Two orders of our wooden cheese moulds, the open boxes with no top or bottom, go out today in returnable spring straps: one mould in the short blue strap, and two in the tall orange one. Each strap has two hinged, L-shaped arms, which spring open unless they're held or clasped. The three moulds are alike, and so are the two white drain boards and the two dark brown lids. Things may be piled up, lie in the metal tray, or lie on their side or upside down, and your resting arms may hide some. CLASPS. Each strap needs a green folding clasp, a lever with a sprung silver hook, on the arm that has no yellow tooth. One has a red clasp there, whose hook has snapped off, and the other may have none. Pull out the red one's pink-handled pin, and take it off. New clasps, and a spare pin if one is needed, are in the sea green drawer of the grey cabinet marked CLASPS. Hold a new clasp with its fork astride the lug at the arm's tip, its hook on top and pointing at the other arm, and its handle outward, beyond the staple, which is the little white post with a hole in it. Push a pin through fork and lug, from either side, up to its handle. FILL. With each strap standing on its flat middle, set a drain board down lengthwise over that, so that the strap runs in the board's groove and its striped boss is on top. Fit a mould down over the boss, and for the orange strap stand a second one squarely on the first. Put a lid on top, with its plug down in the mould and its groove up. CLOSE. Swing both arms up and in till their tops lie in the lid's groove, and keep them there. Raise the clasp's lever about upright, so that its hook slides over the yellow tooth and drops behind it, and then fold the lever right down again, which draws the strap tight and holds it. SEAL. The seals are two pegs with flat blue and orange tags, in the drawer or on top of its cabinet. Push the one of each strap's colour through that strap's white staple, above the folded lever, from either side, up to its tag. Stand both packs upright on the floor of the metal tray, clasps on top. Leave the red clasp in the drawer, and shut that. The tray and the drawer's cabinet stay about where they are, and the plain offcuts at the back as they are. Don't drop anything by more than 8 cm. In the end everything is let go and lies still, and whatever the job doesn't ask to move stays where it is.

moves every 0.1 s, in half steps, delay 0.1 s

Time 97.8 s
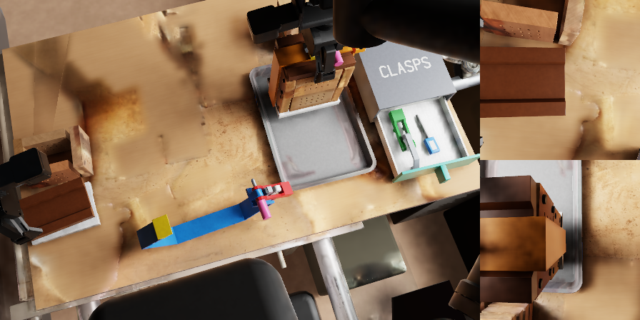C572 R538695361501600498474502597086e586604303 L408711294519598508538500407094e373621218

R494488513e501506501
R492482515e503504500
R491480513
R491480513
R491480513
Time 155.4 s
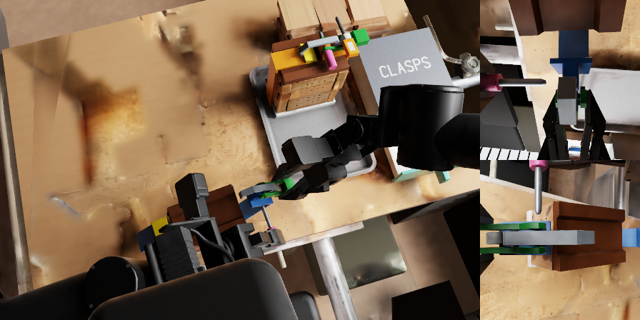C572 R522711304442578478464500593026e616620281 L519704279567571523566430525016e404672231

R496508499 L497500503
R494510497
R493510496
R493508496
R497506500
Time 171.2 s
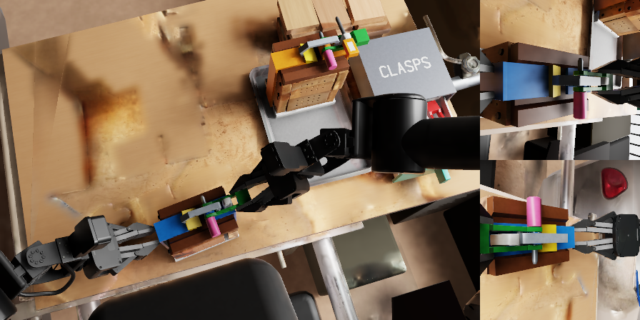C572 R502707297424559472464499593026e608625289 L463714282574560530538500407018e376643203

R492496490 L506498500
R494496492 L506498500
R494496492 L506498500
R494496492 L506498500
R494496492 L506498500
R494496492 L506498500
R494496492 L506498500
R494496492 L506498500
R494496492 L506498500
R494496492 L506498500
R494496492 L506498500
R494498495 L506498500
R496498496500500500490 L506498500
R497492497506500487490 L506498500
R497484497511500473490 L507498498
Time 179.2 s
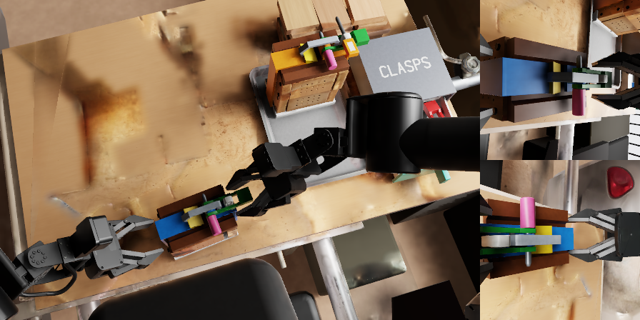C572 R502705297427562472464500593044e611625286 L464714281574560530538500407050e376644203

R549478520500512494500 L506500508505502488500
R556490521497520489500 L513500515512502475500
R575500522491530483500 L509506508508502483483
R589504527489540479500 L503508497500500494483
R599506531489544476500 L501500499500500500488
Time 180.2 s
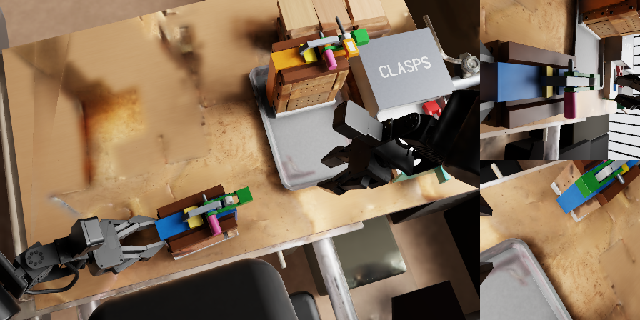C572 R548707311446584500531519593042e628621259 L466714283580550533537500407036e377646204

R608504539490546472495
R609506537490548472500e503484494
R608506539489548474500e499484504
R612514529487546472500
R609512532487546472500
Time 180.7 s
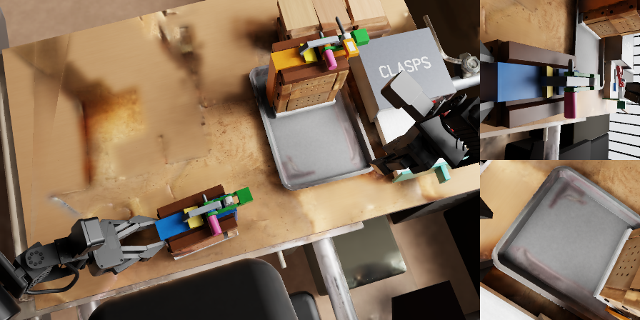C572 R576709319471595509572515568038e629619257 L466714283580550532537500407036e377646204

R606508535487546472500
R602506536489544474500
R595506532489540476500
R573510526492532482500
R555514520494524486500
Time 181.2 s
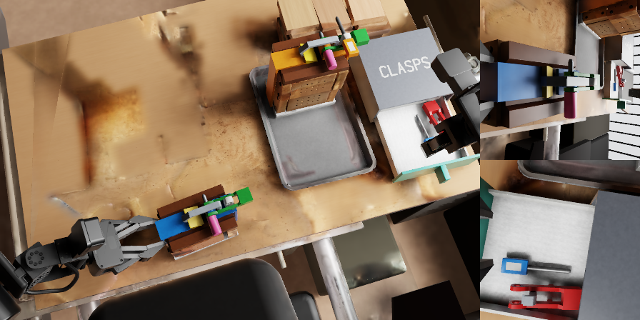C572 R601711327495600506594502535038e627619262 L466714283580550532537500407036e377646204

R529526507494512492500
R511532502
R501522499
R501510496
hold
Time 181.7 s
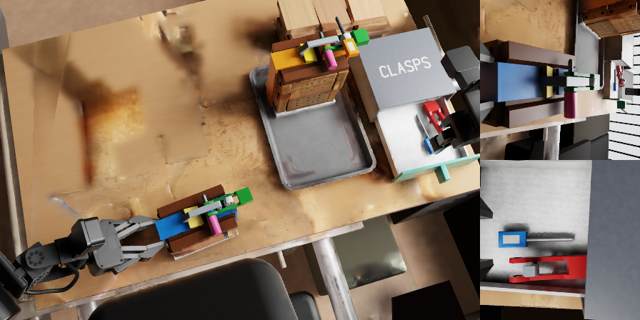C572 R605716328499600504595500530038e625620266 L466714283580550532537500407036e377646204

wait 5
R500522500
R500538500500498500500
R503542494
R503530497499498499500
R503524497
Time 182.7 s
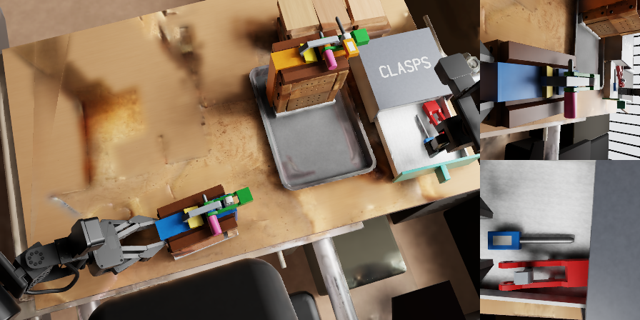C572 R605723328499600503595500532038e624621268 L466714283580550532537500407036e377646204

R501520501
R503518500
R503516500
R501516499
R501516499
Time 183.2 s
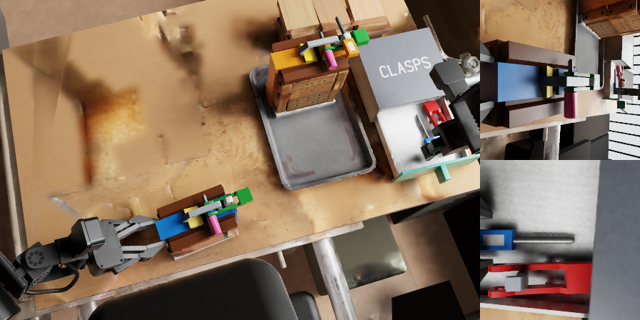C572 R604727328499600503595500532038e623622269 L466714283580550532537500407036e377646204

R501516499
R503510500
R503504500500500500462
R501502499500500500462
R506502497499500499474
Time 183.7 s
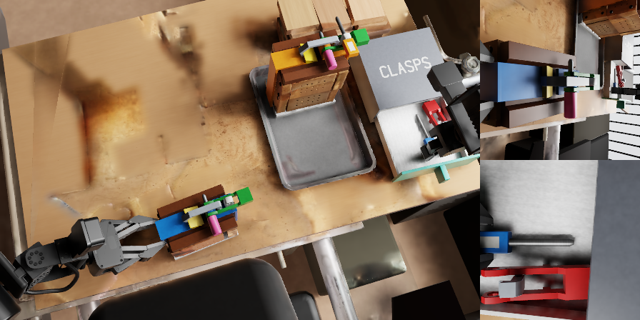C572 R604729329498600504595500532020e623622270 L466714283580550532537500407036e377646204

R506504497499500499481
R506504497500500497481
R506504497500500497481
R506504497
R507504495
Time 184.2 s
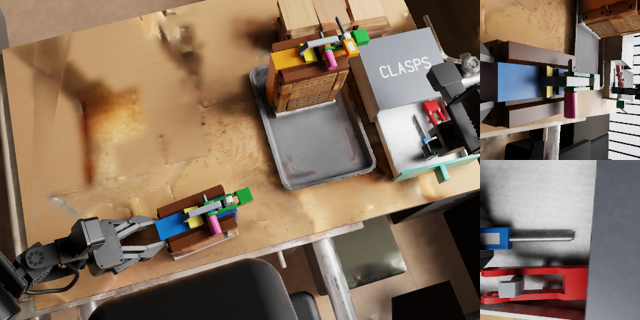C572 R604729329499600504595500532020e623622270 L466714283580550532537500407036e377646204

R507504495
R506504497
R506504497
R507504495
R507504495
R506504497
R506504497
R507504495
R507504495
R506504497
R506504497
R506488497
R506472497
R504448498
R499432507
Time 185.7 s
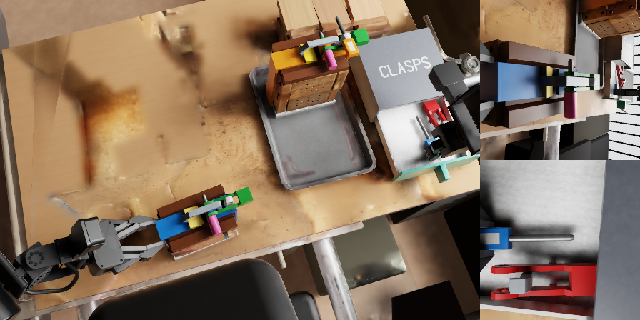C572 R605723327500600502595499532020e624621268 L466714283580550532537500407036e377646204

R498438509
R497448506
R478464491
R459474479
R433478458
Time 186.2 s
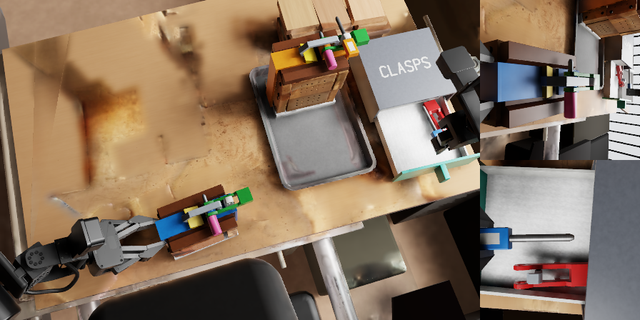C572 R600713325500600503595499532020e626620265 L466714283580550532537500407036e377646204

R414474446501498501490
R399472438
R398472434
R396474430
R395474429499496501490
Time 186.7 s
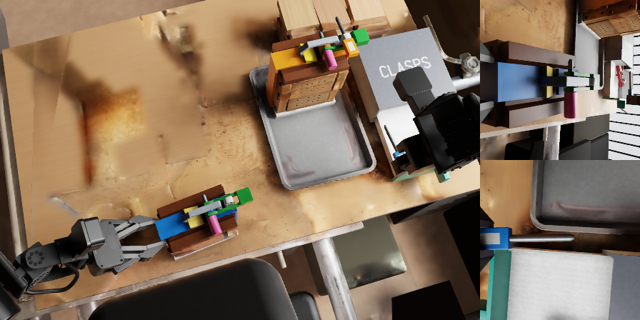C572 R575706310500600504595499532020e627620262 L466714283580550532537500407036e377646204

R393474430
R392474432
R390478430
R389482429497494500490
R389486429497494500490
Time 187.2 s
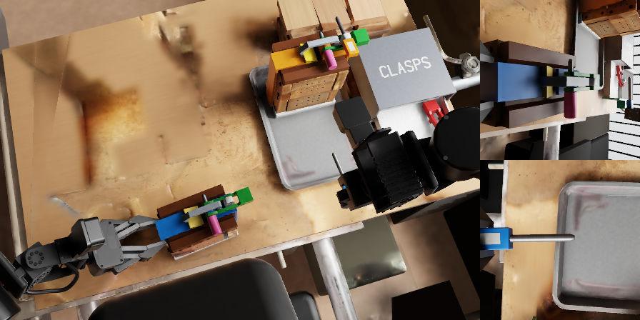C572 R547700294499600503594500533020e622622270 L466714283580550532537500407036e377646204

R388490430e447544576
R386494429e429560584
R382500422494494503490
R390510430497492503490
R398518440
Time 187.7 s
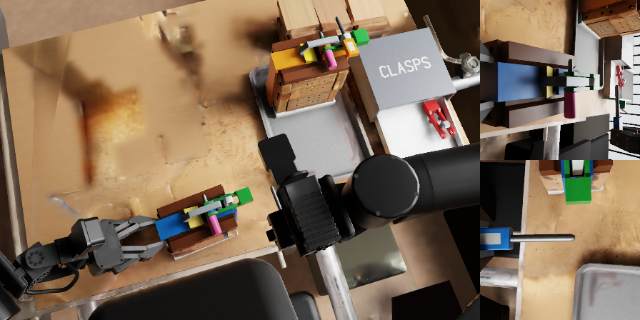C572 R519699278499600504594500535020e606632289 L466714283580550532537500407036e377646204

R424520450
R447520463e423516541
R475512483e459496525
R493502499
R500500506
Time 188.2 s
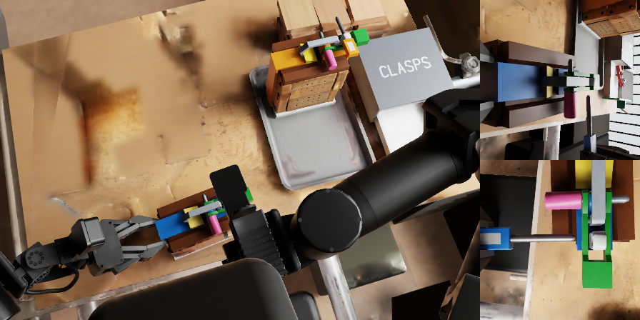C572 R507703270498600502593501537020e589639299 L466714283580550532537500407036e377646204

R502500504
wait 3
R499500507
R499500513503500500490
R497498516e494470513
R498498509e492472512
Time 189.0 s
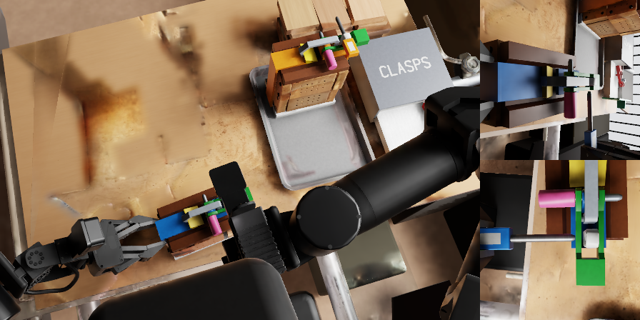C572 R507703272498600503593501536020e589637299 L466714283580550532537500407036e377646204

R499498507
hold
hold
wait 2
R497500506
R496500510501500501490
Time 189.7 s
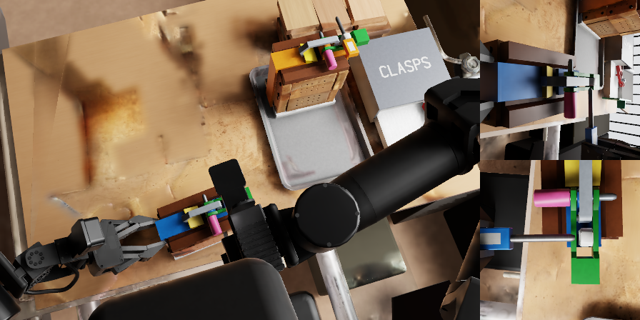C572 R507703273498600504593500536020e588633301 L466714283580550532537500407036e377646204

R492500517
R491500522e487460515
R489498530e481450518
R486496542
R488498540
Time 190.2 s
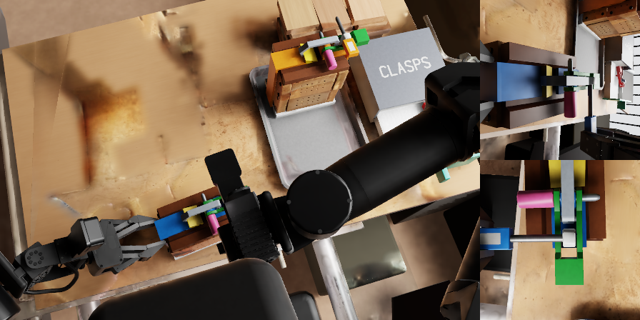C572 R504703280498600504593500537020e586627303 L466714283580550533537501407036e377646204

R489498533
R490498526e486472509
R492498517e486468509
R497496516
R495498514
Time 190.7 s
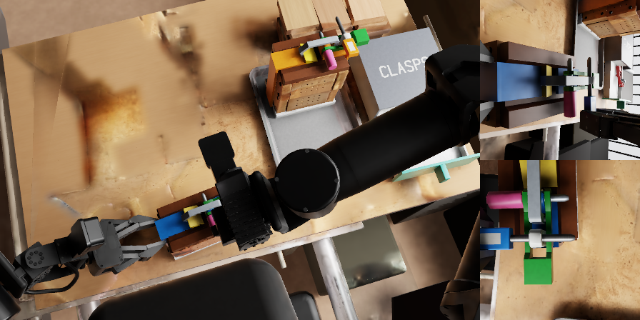C572 R503703284498600504593500536020e584623304 L466714283580550533537501407036e377646204

R492498517
R492498517
R494498516e490480505
R494498513e490478505
R498496509
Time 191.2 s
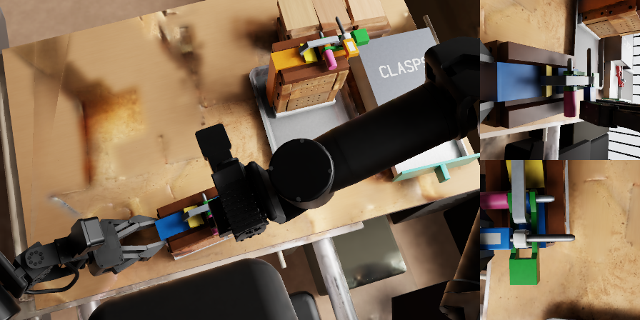C572 R501703287498600504593500536020e583621305 L466714283580550533537501407036e377646204

R499498504
R499498501
hold
R499498501500500500514 L500500500500500500515
R499498501500500500511 L500500500500500500515
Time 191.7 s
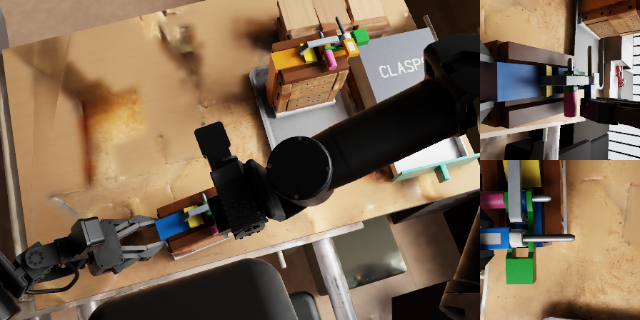C572 R501703288498600504593500536021e582620305 L466714283580550533537500407039e377646204

R499498501501500501509 L500500500500500500511
hold
hold
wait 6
R501482499 L468474487
R501464499 L435450473
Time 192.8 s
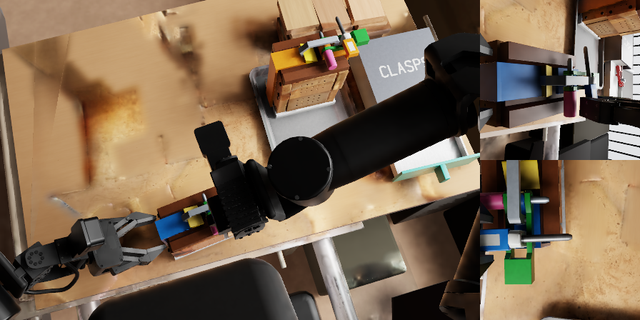C572 R502701287498600504593500536030e582618305 L463711281581549532537500407050e376641200

R496460502501490501500 L417432476
R493470505503480500500 L421424477
R490482508504468501500 L454452488
R486488506503456503500 L480486498
R485492508503450503533
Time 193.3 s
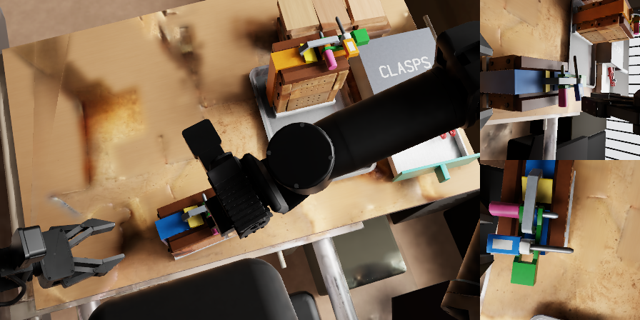C572 R500696287496600504579501561035e581614305 L451700277580550532537500407050e373630193

R485496511506448503533
R483498509506448503523
R482498508503448503507
R479500511503448503500
R476502511504446504500
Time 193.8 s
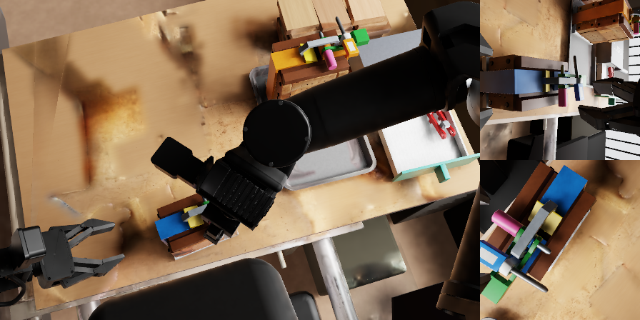C572 R496696289491600503541501591063e573612307 L451700277580550532537501407050e373630193

R473506508503446506514e462516509
R469510507502448504514e462528509
R466512504499448504524
R466510502500448506517
R468510503500448506522
